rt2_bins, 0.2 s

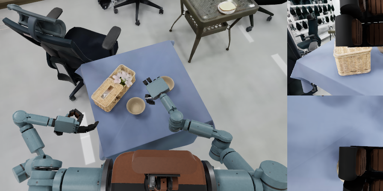R 505 -8 127, -9 -21 -97, -99 -4 10, 125, tips -77 -48 122, -115 -188 105, -91 -203 100, -14 -82 61, 6 -92 53. L 354 419 140, 92 1 -39, 1 -100 0, 147, tips -81 47 121, -118 210 87, -92 222 82, -12 83 61, 8 92 53. Camera -20 55 1185, 44 0 -90, 1 -100 1

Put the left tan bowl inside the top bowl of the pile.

0 101 162 126 127 131 140 8 128 130 129 125 123 124 125 123 124 128 128 128 128 128 128 128 128 128 128 128 128 1 128 128 128 128 128 128 128 128 128 128 128 128 128 128 128
